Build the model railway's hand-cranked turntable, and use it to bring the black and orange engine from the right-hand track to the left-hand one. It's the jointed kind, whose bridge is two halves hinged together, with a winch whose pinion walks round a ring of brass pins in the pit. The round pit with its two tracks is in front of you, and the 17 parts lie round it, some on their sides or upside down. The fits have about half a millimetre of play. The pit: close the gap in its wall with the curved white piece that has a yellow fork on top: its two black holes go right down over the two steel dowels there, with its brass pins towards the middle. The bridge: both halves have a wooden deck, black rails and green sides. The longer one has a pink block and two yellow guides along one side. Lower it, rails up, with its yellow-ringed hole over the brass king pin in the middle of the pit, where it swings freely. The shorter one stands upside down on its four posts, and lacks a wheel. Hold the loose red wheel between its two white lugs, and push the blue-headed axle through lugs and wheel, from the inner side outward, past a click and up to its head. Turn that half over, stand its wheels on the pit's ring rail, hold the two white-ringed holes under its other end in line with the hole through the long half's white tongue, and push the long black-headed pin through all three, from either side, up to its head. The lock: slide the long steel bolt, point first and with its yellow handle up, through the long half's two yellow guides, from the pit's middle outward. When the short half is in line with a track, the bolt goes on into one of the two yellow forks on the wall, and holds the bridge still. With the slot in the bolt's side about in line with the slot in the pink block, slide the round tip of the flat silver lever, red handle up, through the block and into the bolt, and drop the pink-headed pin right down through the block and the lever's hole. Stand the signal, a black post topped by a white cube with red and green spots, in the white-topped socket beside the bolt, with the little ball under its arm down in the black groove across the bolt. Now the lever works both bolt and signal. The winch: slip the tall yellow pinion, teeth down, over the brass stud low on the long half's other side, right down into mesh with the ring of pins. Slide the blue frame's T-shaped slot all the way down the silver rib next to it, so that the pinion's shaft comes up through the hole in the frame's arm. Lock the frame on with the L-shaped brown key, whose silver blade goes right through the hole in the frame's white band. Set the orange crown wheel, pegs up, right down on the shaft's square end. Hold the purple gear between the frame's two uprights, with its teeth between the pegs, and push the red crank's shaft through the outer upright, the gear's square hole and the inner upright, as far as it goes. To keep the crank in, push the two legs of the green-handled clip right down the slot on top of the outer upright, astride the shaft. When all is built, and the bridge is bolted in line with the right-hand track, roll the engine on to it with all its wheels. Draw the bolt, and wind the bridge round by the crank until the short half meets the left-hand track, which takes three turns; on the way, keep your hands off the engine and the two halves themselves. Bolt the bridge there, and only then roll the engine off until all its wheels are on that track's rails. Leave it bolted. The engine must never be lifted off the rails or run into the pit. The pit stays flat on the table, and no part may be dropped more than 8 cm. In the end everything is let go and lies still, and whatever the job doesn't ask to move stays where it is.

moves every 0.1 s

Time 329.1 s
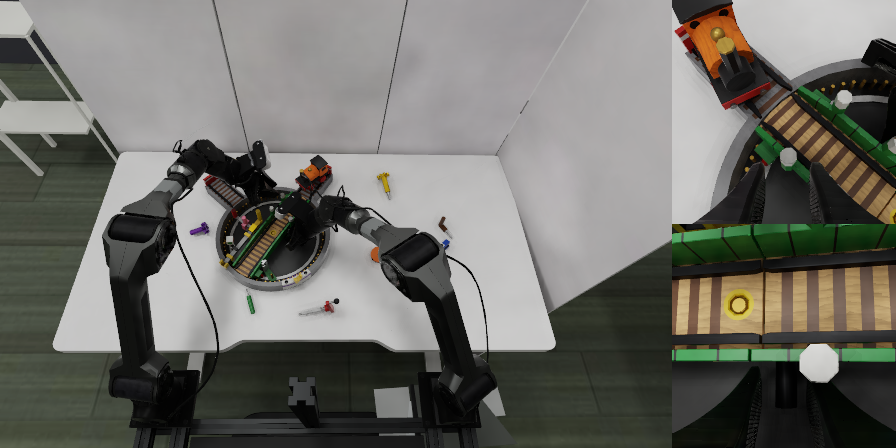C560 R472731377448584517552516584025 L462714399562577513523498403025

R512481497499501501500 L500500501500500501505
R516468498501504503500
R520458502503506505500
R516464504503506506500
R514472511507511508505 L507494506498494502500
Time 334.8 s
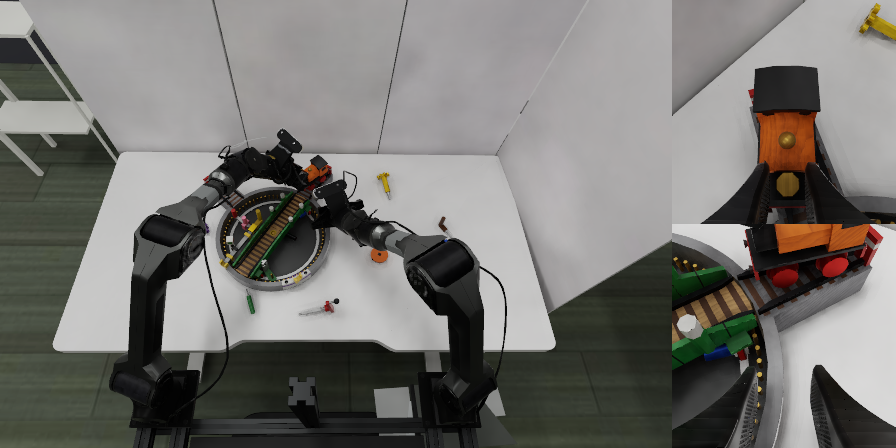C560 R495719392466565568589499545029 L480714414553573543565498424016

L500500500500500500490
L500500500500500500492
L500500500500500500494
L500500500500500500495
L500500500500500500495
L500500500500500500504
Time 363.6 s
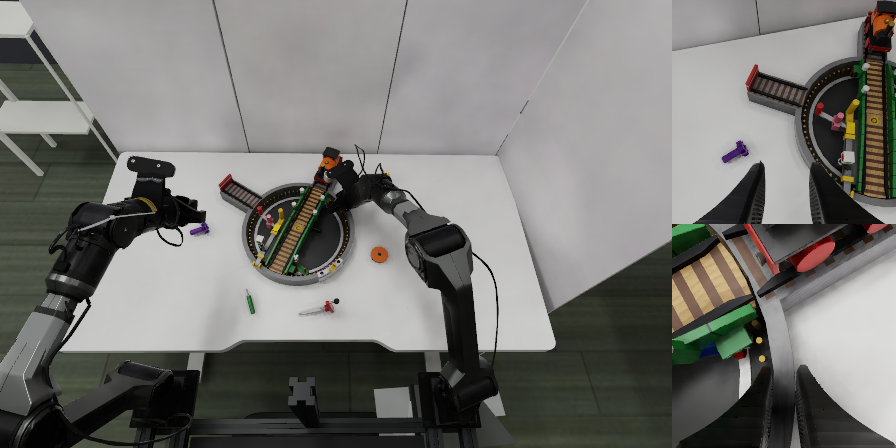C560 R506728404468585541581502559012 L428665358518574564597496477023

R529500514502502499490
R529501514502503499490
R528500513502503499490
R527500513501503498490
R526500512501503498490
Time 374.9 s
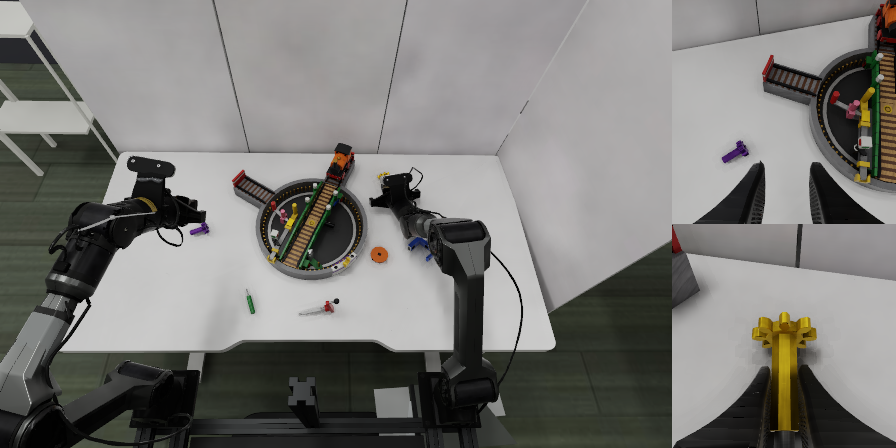C560 R540735421481543588598500520014 L428665358518574564597496477023

R501490498 L509504500497502498536
R502479497 L518508501494505497536
R507477484497499497490 L528513501491507496522
R513480470494499495490 L534517501488508495505
R515488461492498493490 L535517500488509495500
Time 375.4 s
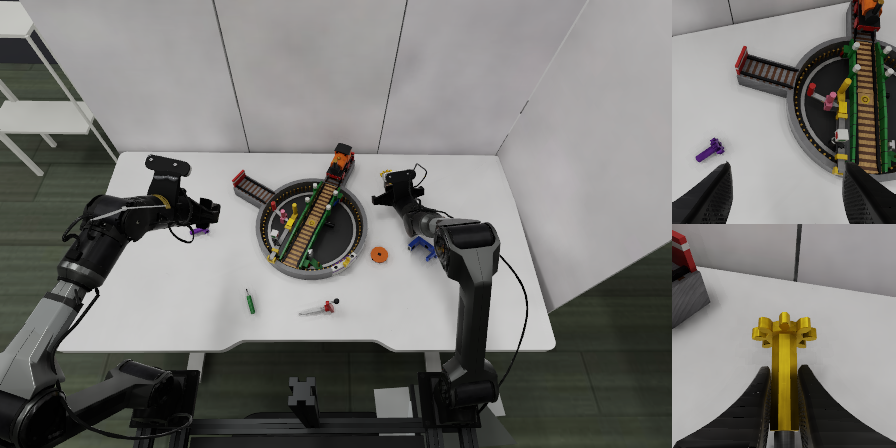C560 R541727417482546587598498521014 L436669359526578557595490471059

R514493457490496490490 L537518500487509495500
R510494455490494488490 L540519499486510495500
R506495458491493488490 L537518498486509496500
R502495460492491487490 L539519497486509496500
R499496461493489486490 L540519497485509496500
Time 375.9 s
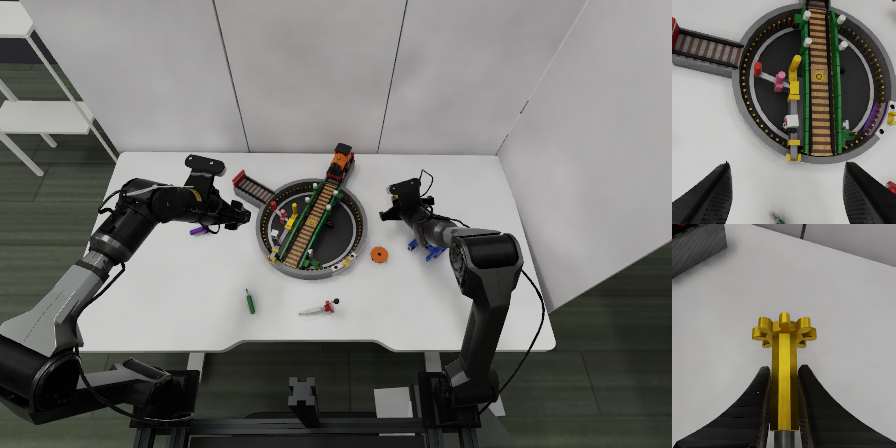C560 R544723401483557580595487529014 L451675358536584540590479462060

R498497464494489487490 L538518497486509496500
R497497464494488486490 L539518496486509496500
R494497462493487485490 L540519494486509497500
R494498469494489487490 L533515495488508497500
R493498468494487486490 L529514494489507498500
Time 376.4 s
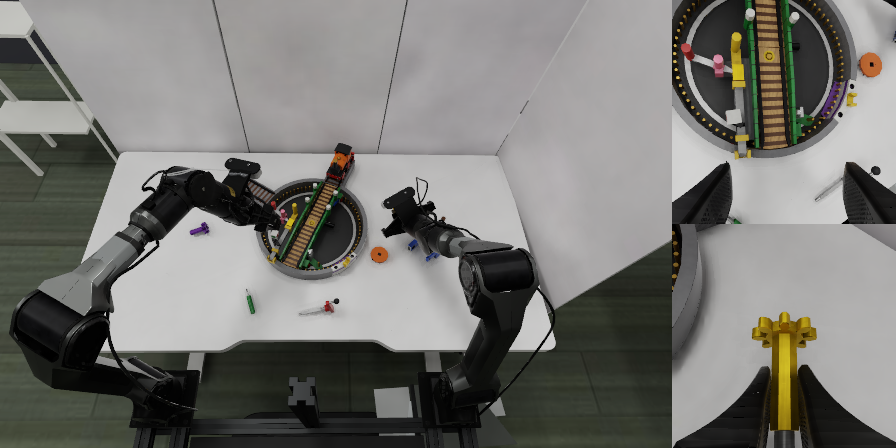C560 R543720390482566573586474545014 L465682357543588521585469457060

R492498465495485484490 L528513495490506497500
R491497461495483482490 L526512494491506498500
R491498461495482481490 L523511494491505498500
R491499463495482482490 L514507495494504499500
R491499464495481482490 L508504496496503499500
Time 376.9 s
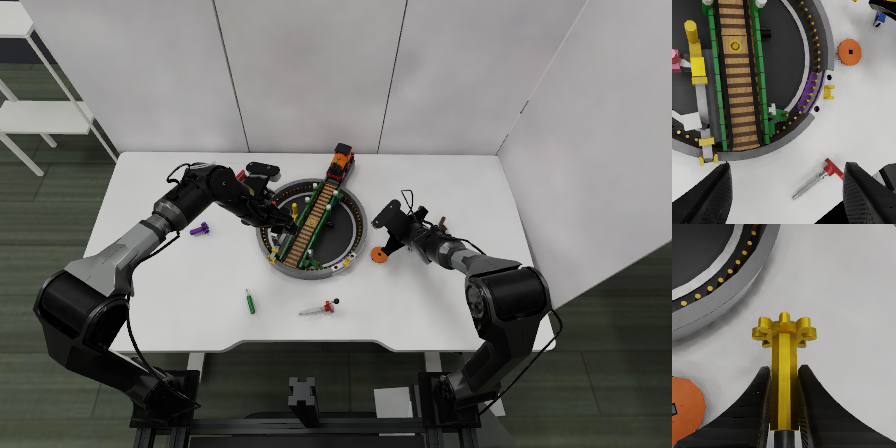C560 R538718377481573565566460564014 L473686356545588512582464456060

R491499466495481482490 L504502497497502499500
R491499467495480481490 L503501497
R492500469496481482490 L503501497
R492500469496482483490 L502502498
R492500471497482483490 L501502498
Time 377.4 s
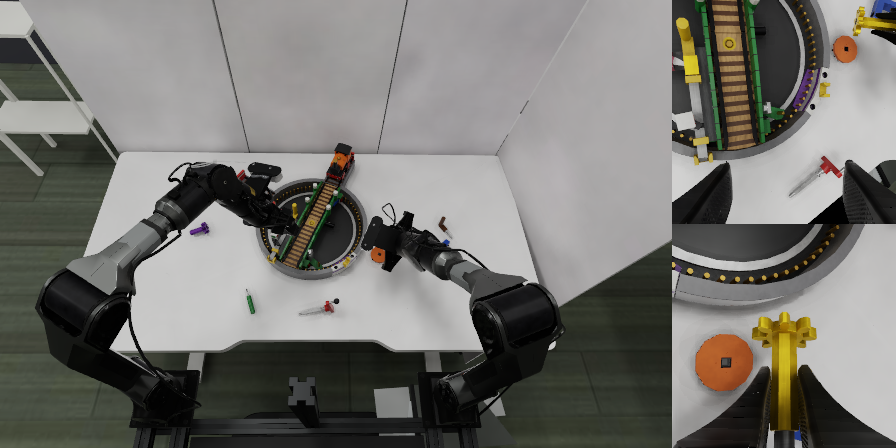C560 R533715367482580557536451580014 L473686356546588510581462455060

R492500472497481482490
R493500474498481482490
R494500475498481482490
R494500476498481482490
R493501477498481481490
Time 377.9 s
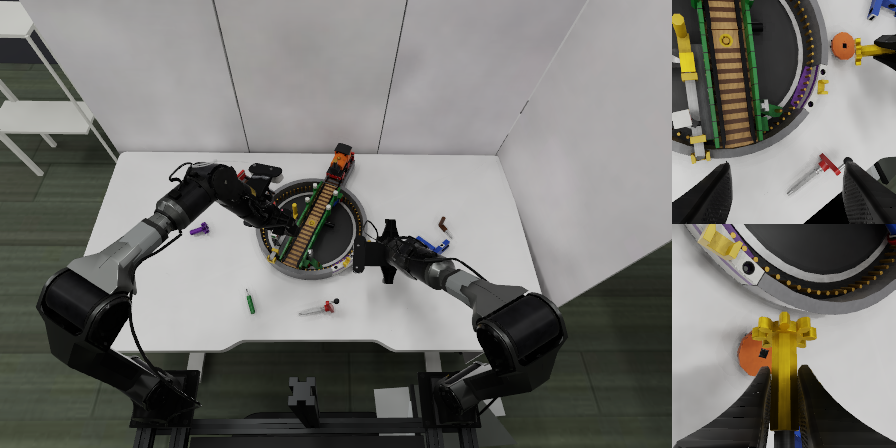C560 R527714358485585551502449586014 L474686355546588509581462455060

R493500479499481481490
R493498482500481482490
R492496485501481482490
R491495487501481482490
R490495488502481482490
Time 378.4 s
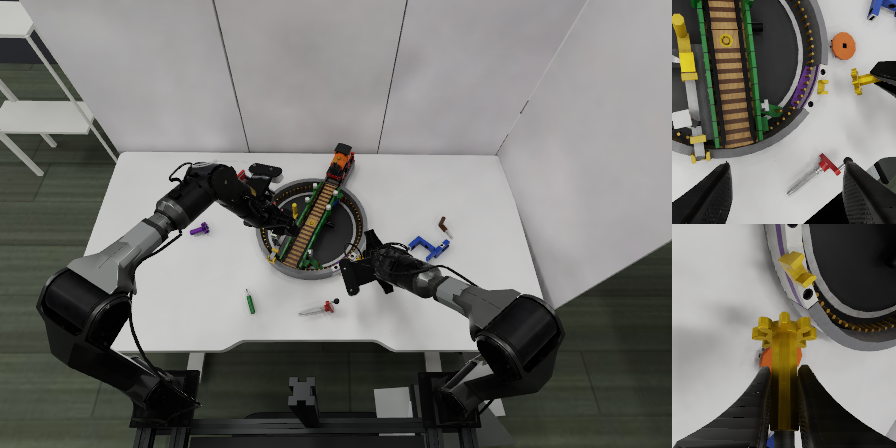C560 R522714351492588547466453582014 L474686355546588509581462455060

R490495489502482482490
R490497490501482482490
R490498491501482481490
R490500492501482480490
R489500493502483480490
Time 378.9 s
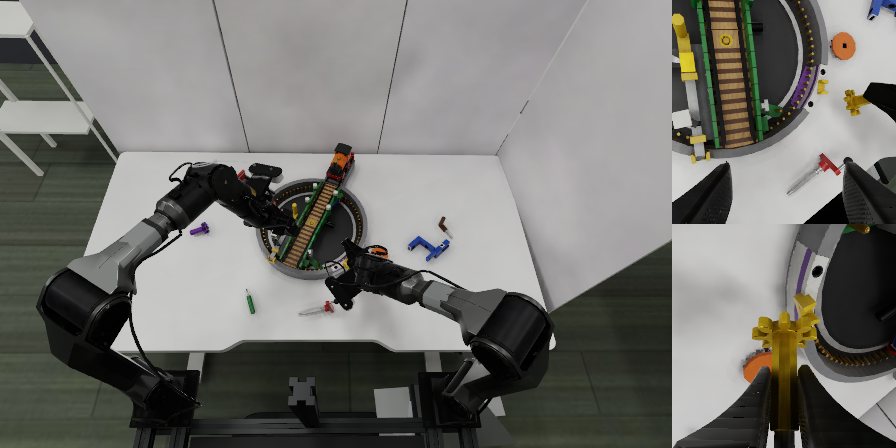C560 R514712348497588548437461567014 L474686355546588509581462455060

R489500495502483479490
R488500496503483479490
R486500498503483478490
R484500500504484478490
R480501503504485478490
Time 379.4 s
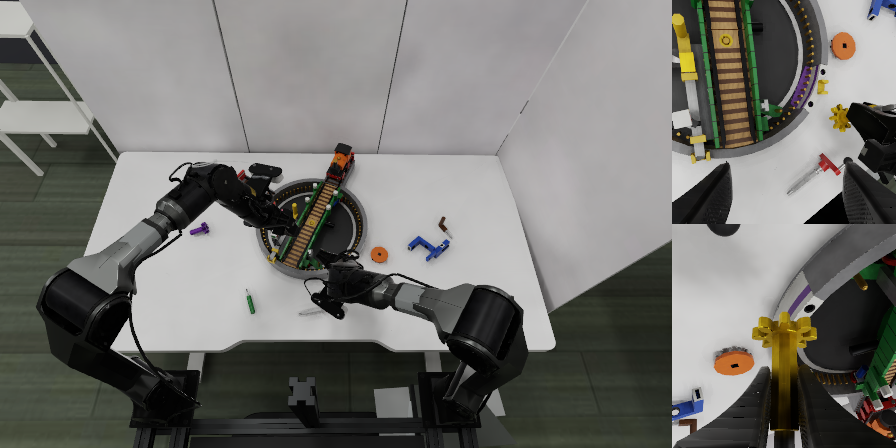C560 R505712346507586551415478548014 L474686355546588509581462455060

R477501506505485478490
R474502513506488480490
R475502517506491483490
R478502517505494486490
R488501512504497490490
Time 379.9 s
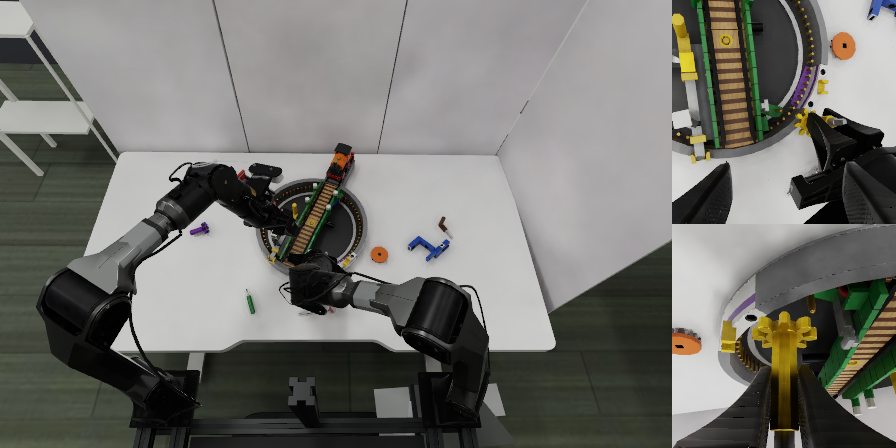C560 R493714351515581557406494533014 L474686355546588509581462455060

R493502511503499493490
R496503512503500495490
R495503513503501496490
R497503511503501496490
R499502509502501496490
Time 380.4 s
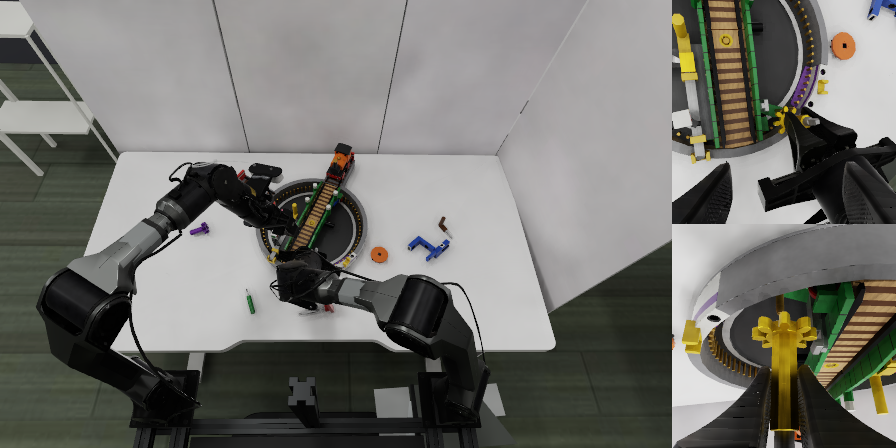C560 R488715354515579559405495531014 L474686355546588509581462455060

R503504507502501497490
R506505507501502497490
R507507507501502497490
R506508507501501497490
R505507506
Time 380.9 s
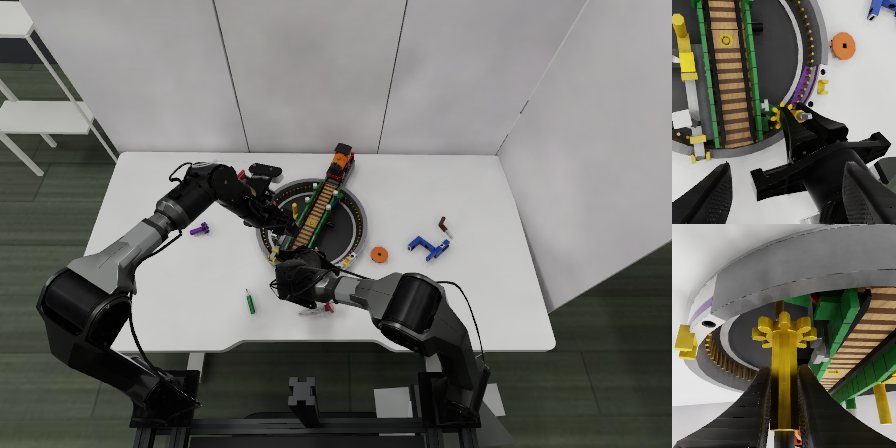C560 R488718356517579559405497532014 L474686355546588509581462455060

R504504505
R504502504
R504501503
R504501502
R504501502
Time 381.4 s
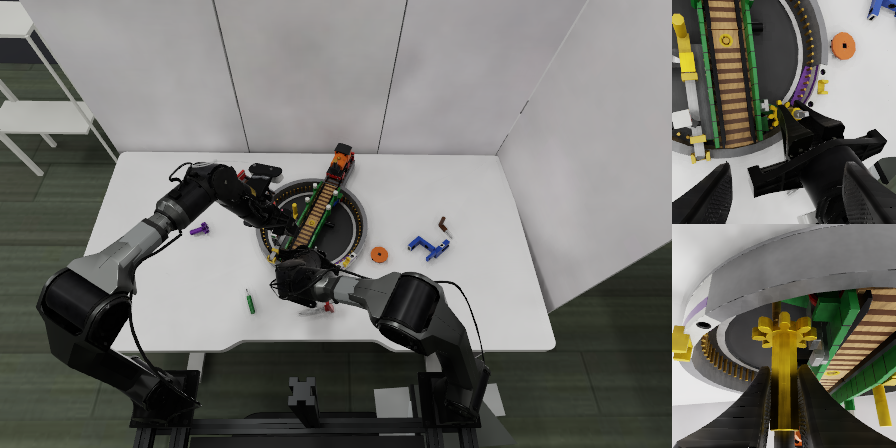C560 R488718357517579559405497531014 L474686355546588509581462455060

R504501501
R504501500
R503501500
R503501499
R503501499
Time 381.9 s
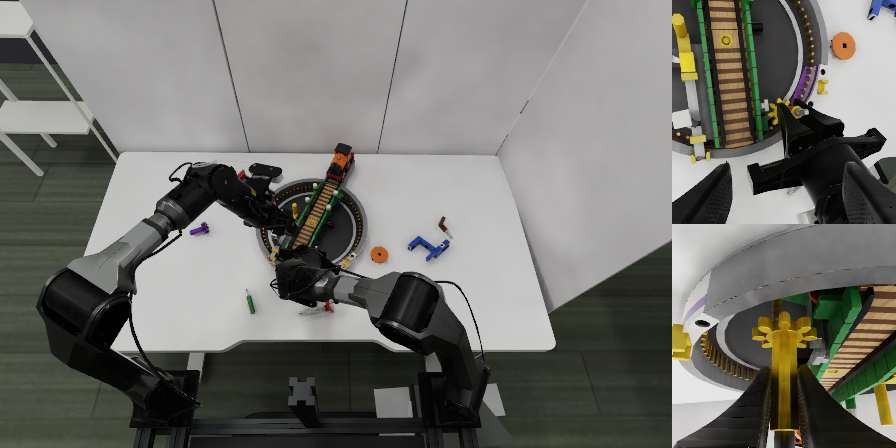C560 R488718357518578560405497532014 L474686355546588509581462455060

R502501499
hold
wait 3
R501501500500501500490
R503502500
R503502500500502500490
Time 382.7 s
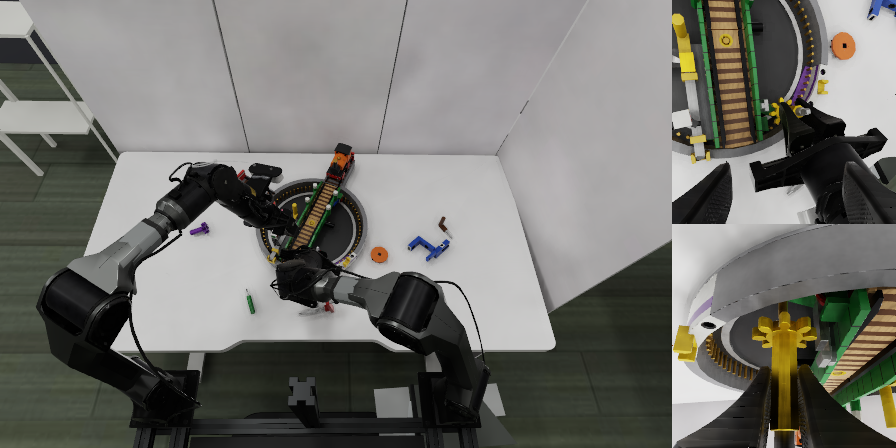C560 R489719357519578560406498533014 L474686355546588509581462455060

R502501500
hold
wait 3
R499500501
R498501501
R498501501
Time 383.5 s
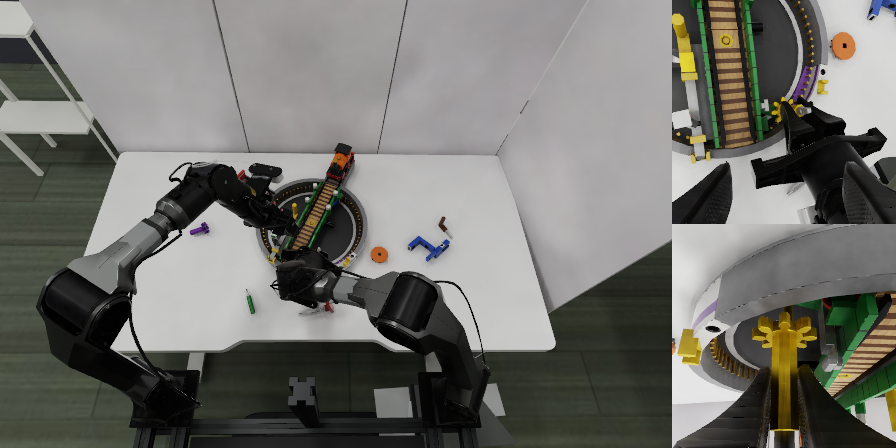C560 R490720357520578559406499534014 L474686355546588509581462455060

R498500500
R497499501
R497499501
R497499501
R497499501
R497499501
R498499500
R498500500
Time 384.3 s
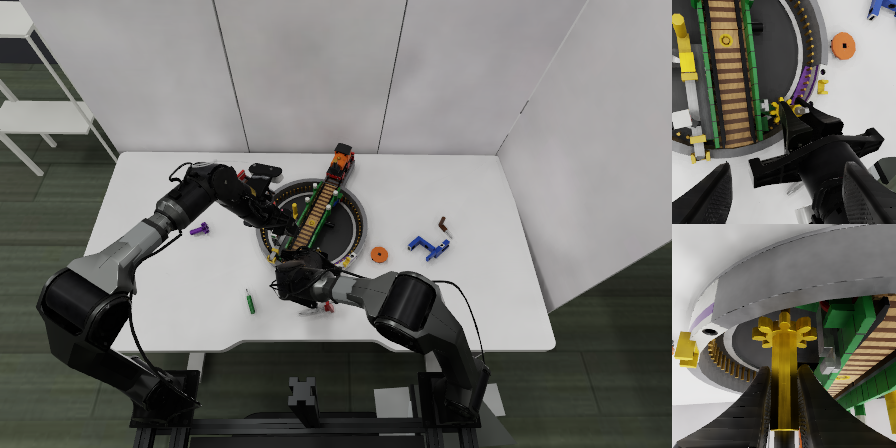C560 R490720357520578559406498534014 L474686355546588509581462455060

hold
R499501500
R499502500
R499502500
R499503500
R499503500
R499503500
R499503499
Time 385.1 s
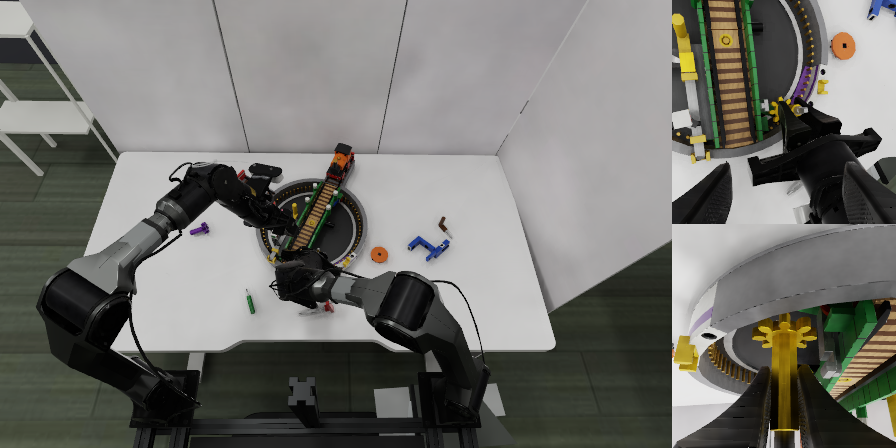C560 R490721357520578559406498535014 L474686355546588509581462455060

R499503499
R499504499
R499504499
R499505499
R499505499
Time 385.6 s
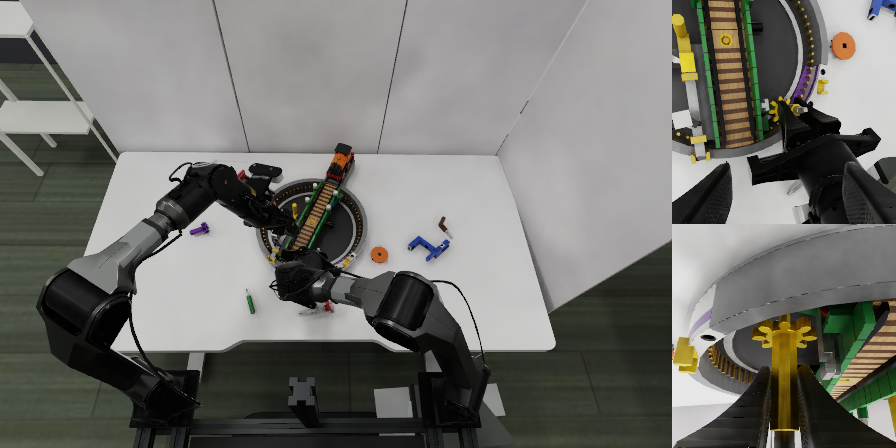C560 R490721357521578559406498535014 L474686355546588509581462455060

R499505499
R499504499
R499504499
R499504499
R500503499
hold
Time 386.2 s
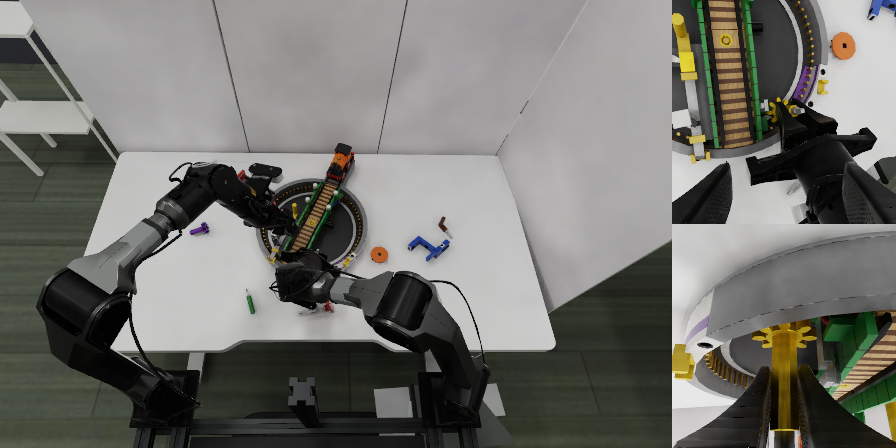C560 R489722357520578559406498534014 L474686355546588509581462455060

hold
hold
hold
R500500500500497500490
R500501500500494500490
R499501500500492501490
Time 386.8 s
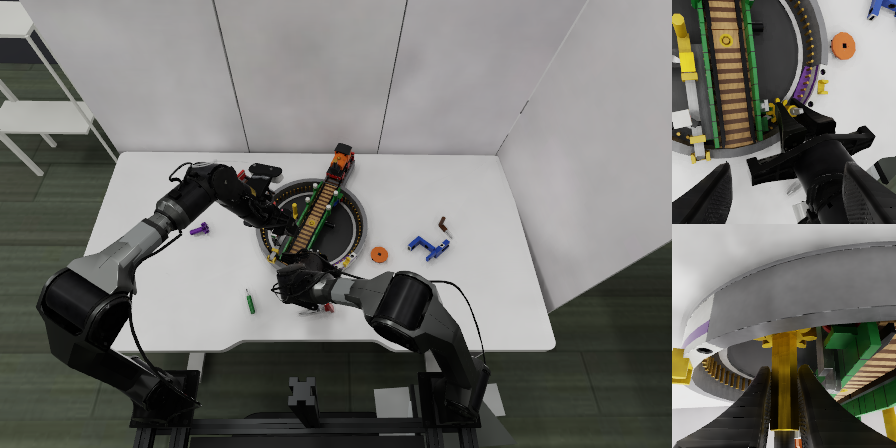C560 R489723357518578560405498530014 L474686355546588509581462455060

R499499500500493501490
R499498500500494501490
R499498501500495501490
R500498500500497500490
R500498500
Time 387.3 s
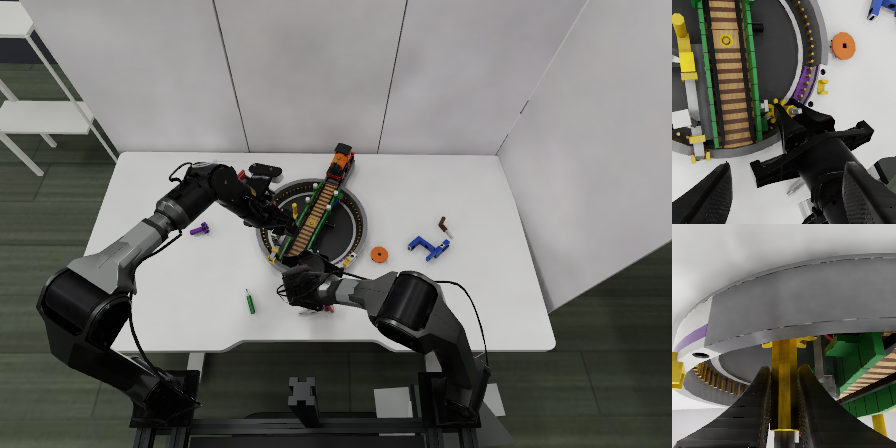C560 R489724357513578561403498524014 L474686355546588509581462455060

R500497500500501500490
R500498499500503501490
R500498500500507500490
R500499500500511500490
R501499500500513500490
R501500500501513500490
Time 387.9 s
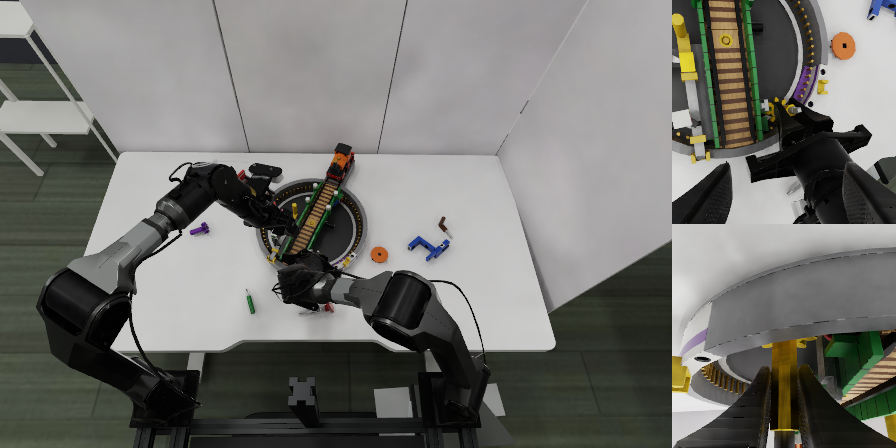C560 R490725357519578559406498533014 L474686355546588509581462455060

R501499501501504500490
R500499501500496500490
R500499501500495500490
R499498501500496501490
R499496500
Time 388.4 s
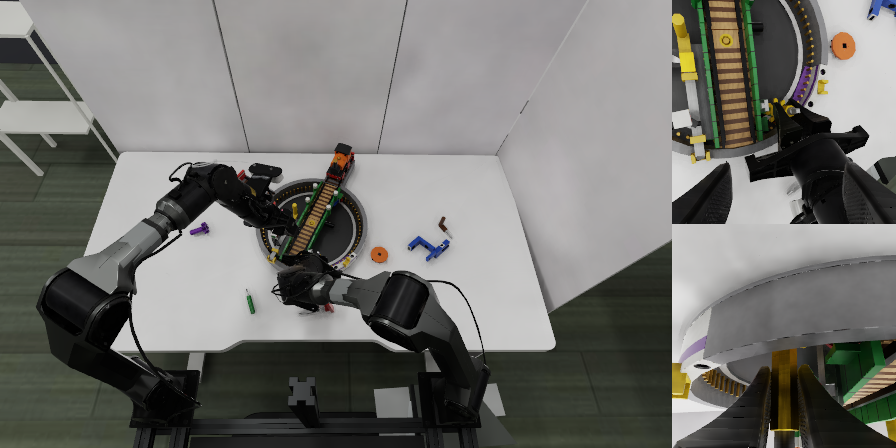C560 R489726357519578560405498532014 L474686355546588509581462455060

R499496500
R499496500
R500496500
R500497500
R500497500
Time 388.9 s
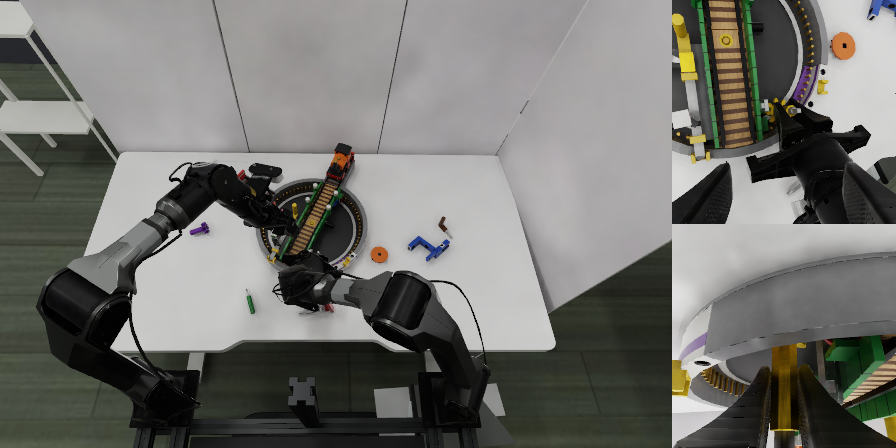C560 R489725357518578560405497531014 L474686355546588509581462455060

R499499500
R499499500
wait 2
R500502500
R500504500
R500505500
R500505500
R500505500
R500505500
R500504500
R500504500
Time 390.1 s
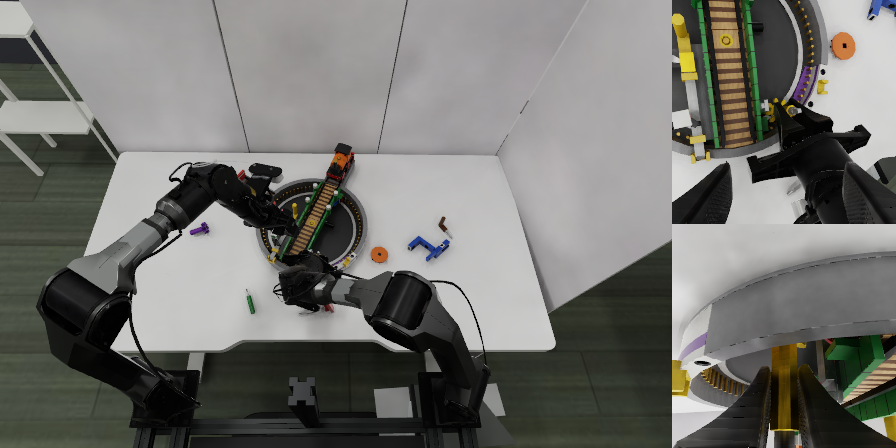C560 R489725357517578560405497531014 L474686355546588509581462455060

R500504500
R500503500
hold
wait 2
R500501500500500500514
R500501500500500500514
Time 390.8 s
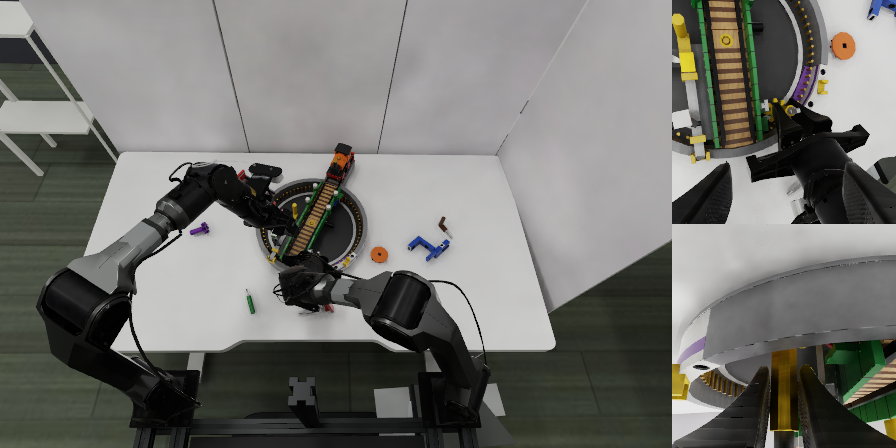C560 R489726357517578560405497531020 L474686355546588509581462455060

R501501500500500500511
hold
R502499500
R502498500
R501498500
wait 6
R499491493 L500500500500500500495
R496482486 L500500500500500500495
R501474478500502502500 L500500500500500500492
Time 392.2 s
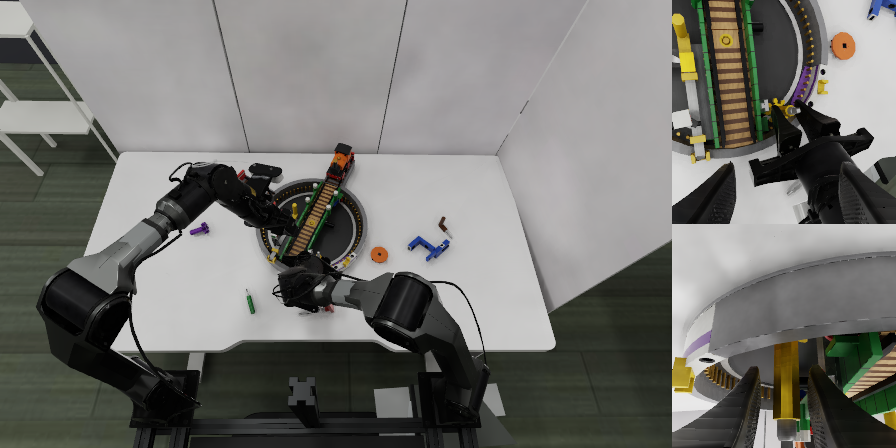C560 R489723355517578560405497532026 L474686355546588509581462455054

R505470471499502503500 L500500500500500500492
R509472471498503504500 L500500500500500500492
R518474476497508508500 L500500500500500500492
R525475480497512512500 L500500500500500500492
R528476485497516516500 L500500500500500500492
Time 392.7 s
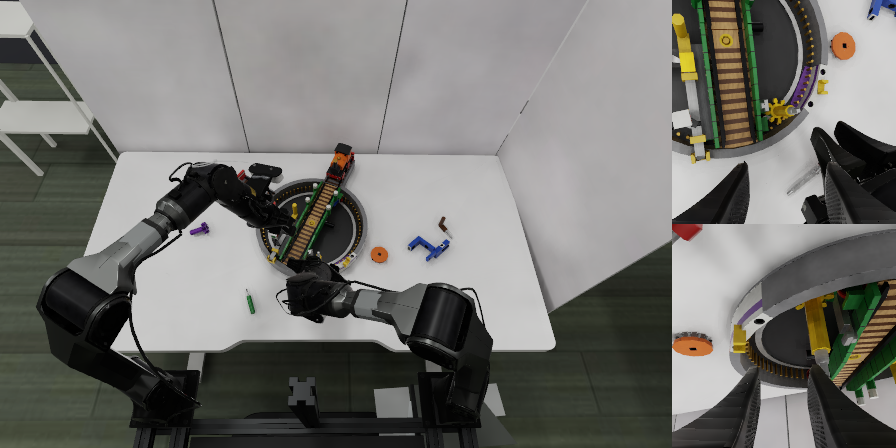C560 R495711345514580558409488539026 L474686355546588509581462455039

R528477489498518518500 L500500500500500500492
R527479492498519518500 L500500500500500500492
R524481493498518518500 L500500500500500500493
R522482495498518519500
R521482495498518519500
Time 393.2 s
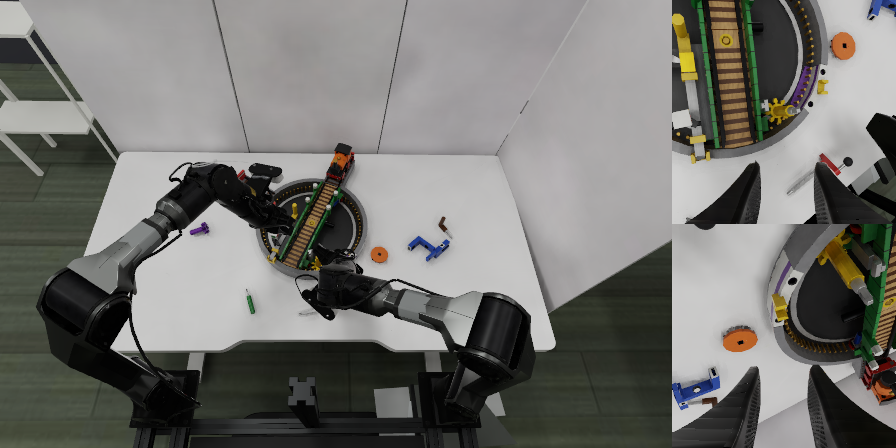C560 R506701343509583554427469560026 L474686355546588509581462455028

R519483496498518520500
R517483497499518520500
R516483498499518520500
R515483498499518520500
R514483498500517520500
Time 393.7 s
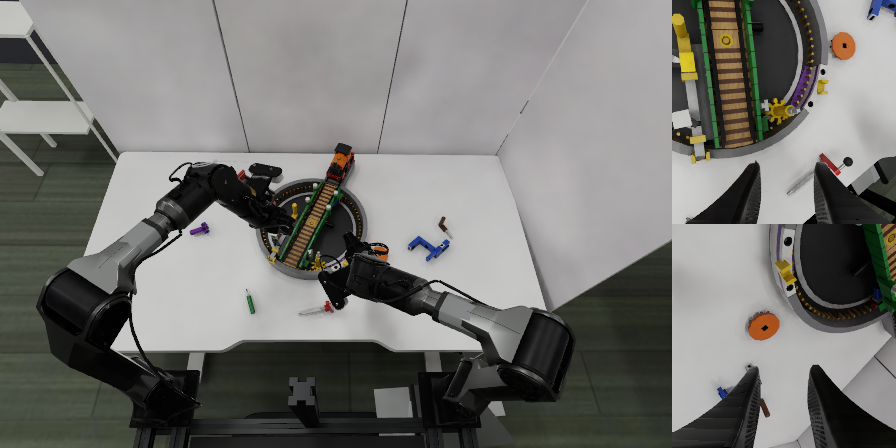C560 R515693342503585552454455576026 L474686355546588509581462455028

R514484499500517520500
R513484500500517520500
R512483500500518520500
R512483500501518520500
R512483501501518520500
